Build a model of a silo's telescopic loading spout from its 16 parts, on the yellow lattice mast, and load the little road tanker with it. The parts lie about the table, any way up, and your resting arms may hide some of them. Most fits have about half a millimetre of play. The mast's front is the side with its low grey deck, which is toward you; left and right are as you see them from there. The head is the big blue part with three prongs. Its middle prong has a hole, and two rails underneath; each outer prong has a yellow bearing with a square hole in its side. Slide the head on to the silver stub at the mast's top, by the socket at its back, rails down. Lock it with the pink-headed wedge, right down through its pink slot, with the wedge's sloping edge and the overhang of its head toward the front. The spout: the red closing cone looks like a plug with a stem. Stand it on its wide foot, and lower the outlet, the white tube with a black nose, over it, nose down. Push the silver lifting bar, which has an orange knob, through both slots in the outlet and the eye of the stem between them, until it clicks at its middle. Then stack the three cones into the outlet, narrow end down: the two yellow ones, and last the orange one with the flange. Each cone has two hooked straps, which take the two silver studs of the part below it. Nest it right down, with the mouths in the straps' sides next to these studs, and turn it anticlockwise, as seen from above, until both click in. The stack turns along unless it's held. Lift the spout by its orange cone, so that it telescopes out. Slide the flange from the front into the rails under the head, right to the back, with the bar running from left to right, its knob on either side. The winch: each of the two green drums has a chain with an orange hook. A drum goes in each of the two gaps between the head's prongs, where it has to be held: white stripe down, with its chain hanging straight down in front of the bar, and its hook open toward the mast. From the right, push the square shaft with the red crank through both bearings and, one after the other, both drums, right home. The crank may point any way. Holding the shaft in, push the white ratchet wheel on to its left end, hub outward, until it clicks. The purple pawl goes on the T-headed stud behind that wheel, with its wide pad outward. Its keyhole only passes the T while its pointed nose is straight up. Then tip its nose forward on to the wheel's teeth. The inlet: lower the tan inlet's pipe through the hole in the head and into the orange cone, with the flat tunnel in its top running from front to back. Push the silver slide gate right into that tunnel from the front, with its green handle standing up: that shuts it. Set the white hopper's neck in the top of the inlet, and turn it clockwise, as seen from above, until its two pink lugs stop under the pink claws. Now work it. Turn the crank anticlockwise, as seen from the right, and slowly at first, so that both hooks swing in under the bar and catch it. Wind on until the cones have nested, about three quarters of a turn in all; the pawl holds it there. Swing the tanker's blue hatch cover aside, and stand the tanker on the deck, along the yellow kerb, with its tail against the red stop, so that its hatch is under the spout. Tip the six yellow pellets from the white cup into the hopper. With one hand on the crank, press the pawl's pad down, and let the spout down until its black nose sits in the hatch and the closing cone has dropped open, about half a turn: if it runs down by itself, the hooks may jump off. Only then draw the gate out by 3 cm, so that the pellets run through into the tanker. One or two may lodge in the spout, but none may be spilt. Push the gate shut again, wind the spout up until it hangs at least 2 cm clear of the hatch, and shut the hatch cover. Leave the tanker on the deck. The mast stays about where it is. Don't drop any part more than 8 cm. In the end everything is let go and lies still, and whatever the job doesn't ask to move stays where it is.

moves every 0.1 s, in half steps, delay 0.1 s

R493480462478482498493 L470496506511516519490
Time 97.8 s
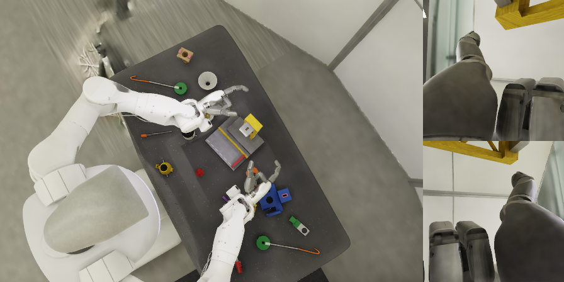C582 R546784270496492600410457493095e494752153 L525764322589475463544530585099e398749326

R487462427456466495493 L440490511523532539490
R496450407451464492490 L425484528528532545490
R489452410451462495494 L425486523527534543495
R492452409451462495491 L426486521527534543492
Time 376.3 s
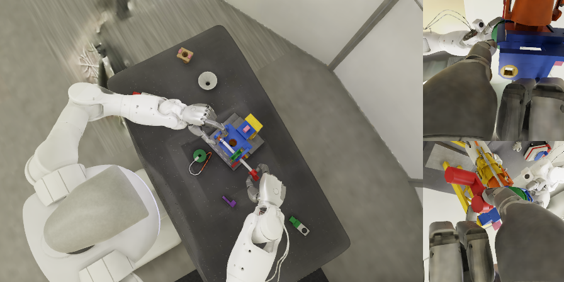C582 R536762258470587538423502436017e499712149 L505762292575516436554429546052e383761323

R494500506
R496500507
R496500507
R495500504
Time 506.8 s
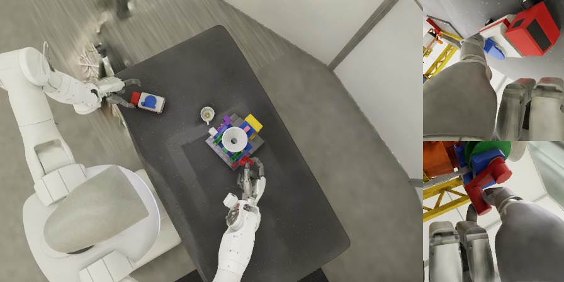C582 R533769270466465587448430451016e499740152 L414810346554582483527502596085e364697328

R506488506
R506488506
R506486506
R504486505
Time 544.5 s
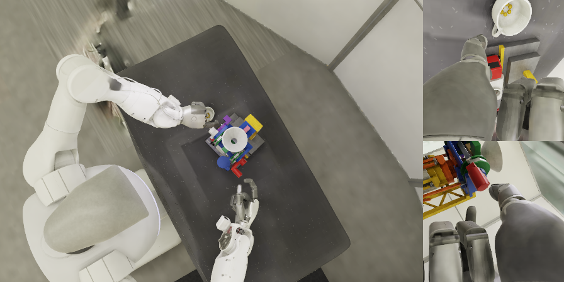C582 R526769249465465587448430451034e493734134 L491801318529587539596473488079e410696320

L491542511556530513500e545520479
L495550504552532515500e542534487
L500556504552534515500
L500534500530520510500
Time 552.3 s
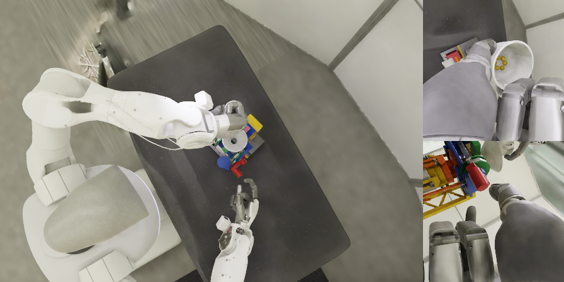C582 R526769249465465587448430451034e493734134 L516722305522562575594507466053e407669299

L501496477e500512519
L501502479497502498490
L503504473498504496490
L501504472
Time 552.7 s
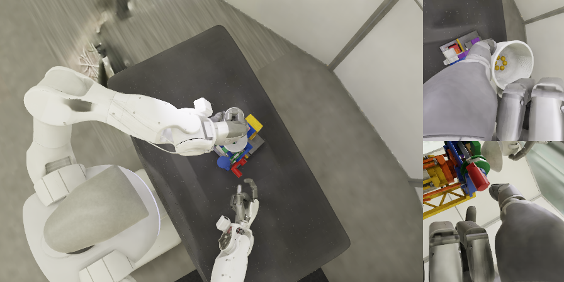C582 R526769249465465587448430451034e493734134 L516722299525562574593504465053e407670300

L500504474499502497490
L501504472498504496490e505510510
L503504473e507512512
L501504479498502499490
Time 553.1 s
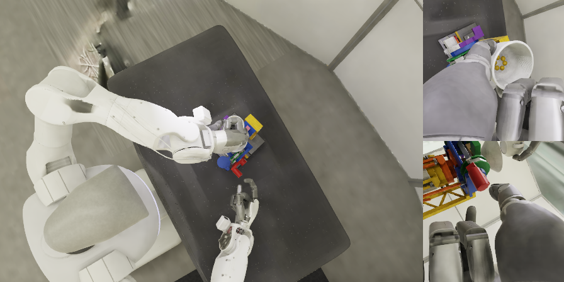C582 R526769249465465587448430451034e493734134 L516722293528563573593502462053e408671301

L502506478498502499490
L504508476498504496490
L503512473
L503512473498504499490
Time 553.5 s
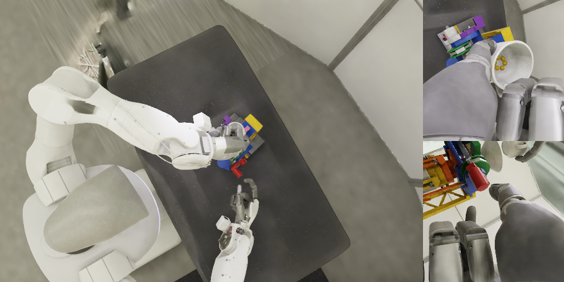C582 R526769249465465587448430451034e493734134 L517724288531563571592500460053e409672301

L502512475
L502510478499502497490
L501508479499502497490e507510507
L501504487e505510508
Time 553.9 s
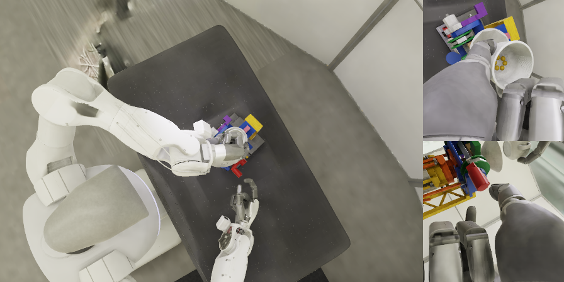C582 R526769249465465587448430451034e493734134 L517726283533563570591498458053e411673301

L503506492498502499490
L504510491
L503510488
L503508488500502500490
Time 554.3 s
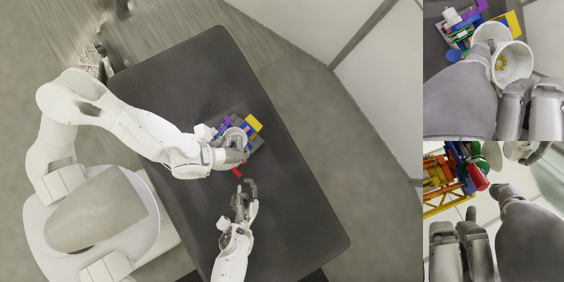C582 R526769249465465587448430451034e493734134 L518728281534564569591498458053e412674302

L502508489
L502508489501502498490
L501506491
L502506494500502500490
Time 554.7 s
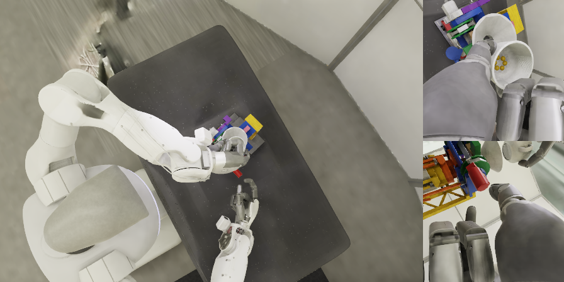C582 R526769249465465587448430451034e493734134 L518730279535563569590498456053e413675301

L502506494
L502504494
L502504494
L502504494
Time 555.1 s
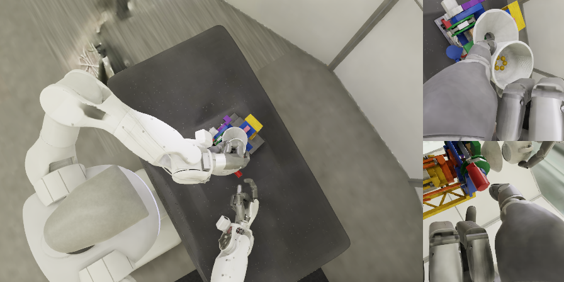C582 R526769249465465587448430451034e493734134 L518731278536563569590498456053e414675301

L502504494500502500490
L502504494
L502504494
L503504495
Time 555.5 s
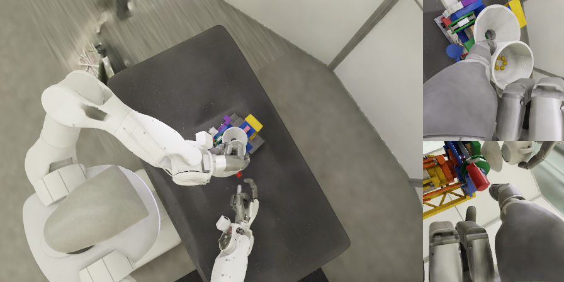C582 R526769249465465587448430451034e493734134 L518732276536563568589498455053e415675301

L503504495498502499490
L502504494
L500504496
hold
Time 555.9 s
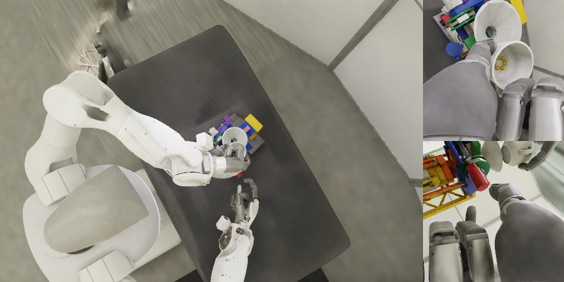C582 R526769249465465587448430451034e493734134 L519733275537564568589497454053e415676301

hold
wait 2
L501498498481504497490
L504498498462506497490
L503494502457502496490
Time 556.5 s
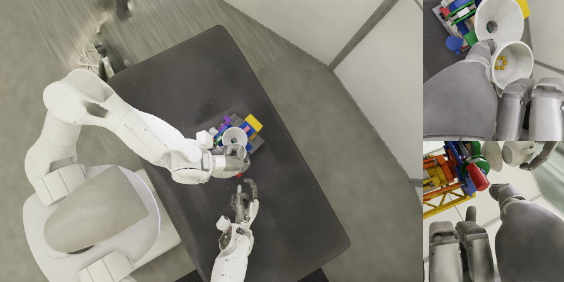C582 R526769249465465587448430451034e493734134 L519733274539570560588492453053e414678304

L500494500458500499490
L500494500456500498490
L502496501453500498490
L501498503453500498490
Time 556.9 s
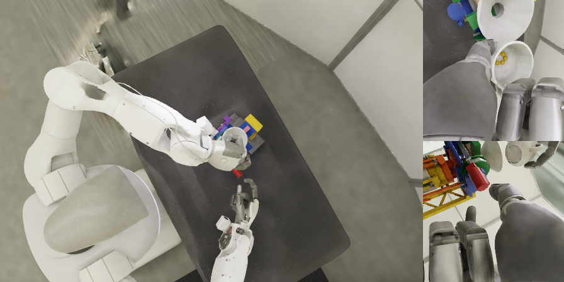C582 R526769249465465587448430451034e493734134 L519732274540585534587476458053e410684313

L500498504453500498490
L500500504453498498490
L501502506453498498490
L500504507456500498490
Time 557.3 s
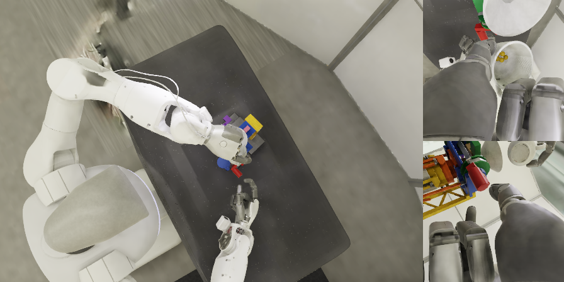C582 R526769249465465587448430451034e493734134 L519732274541591504587462469053e407692321

L500504507458500499490
L500506507461500498490
L500506507461500498490
L500506507463500498490
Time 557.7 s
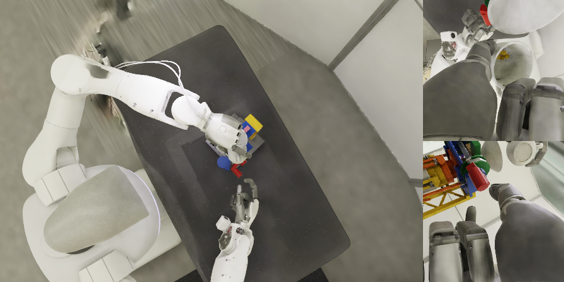C582 R526769249465465587448430451034e493734134 L519733276542587476587453482053e404701326

L500508507468500498490
L498508506469500499490
L500506504472500499490
L501506506474500500490
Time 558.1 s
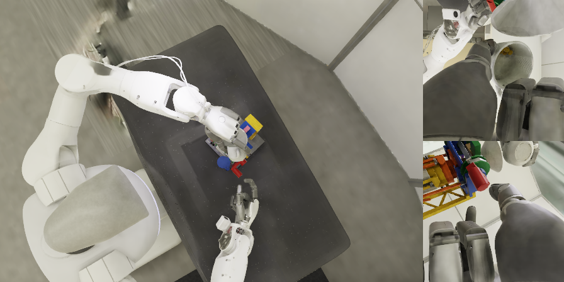C582 R526769249465465587448430451034e493734134 L519734277543579456586450494053e403708328

L501506506475500498490
L500506504479500499490
L500506504481500500490
L500504504481500500490
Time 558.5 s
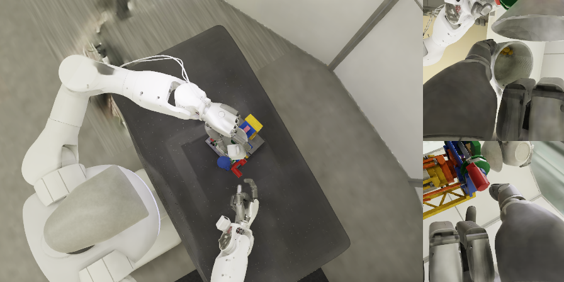C582 R526769249465465587448430451034e493734134 L519736278543570443586449503053e402713329

L498506506481500500490
L500502507482500498490
L501498506482500498490
L500498504479500499490
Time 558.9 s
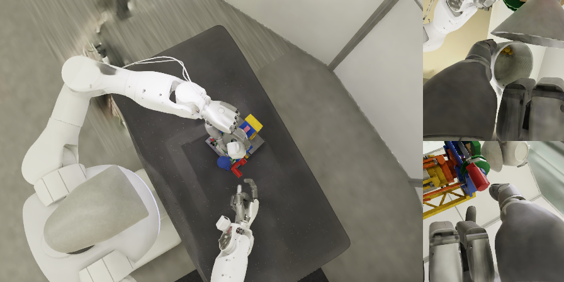C582 R526769249465465587448430451034e493734134 L519736279543561434586450510053e402717330

L500498504479500499490
L500498504481500500490
L500498504482500498490
L501500506482498498490
